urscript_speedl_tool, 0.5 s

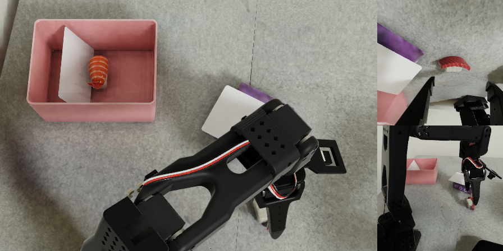R 77 630 163, -3 100 -3, 24 -2 -97, 57. Camera 675, 0 94 35, 100 0 0

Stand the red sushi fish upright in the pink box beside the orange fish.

speedl(in_tool([0.009, 0.005, 0.046, 0.01, 0.03, -0.02]), a=5)
rq_move(124)
